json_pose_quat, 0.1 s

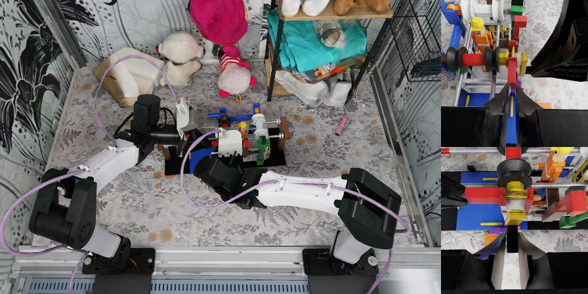R 262 0 131, 88 8 -47, 9 -100 0, 16. L 296 55 171, 8 -96 -27, -100 -8 0, 7. Camera -157 -10 963, 49 3 -87, 1 -100 -3
{"right": {"position": [0.262, 0.000, 0.131], "rotation": [0.021, -0.858, -0.039, -0.512], "gripper": 0.016}, "left": {"position": [0.296, 0.055, 0.171], "rotation": [0.409, 0.587, -0.539, 0.445], "gripper": 0.007}}

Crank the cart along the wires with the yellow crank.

{"right": {"gripper": 0.031}, "left": {"gripper": 0.006}}
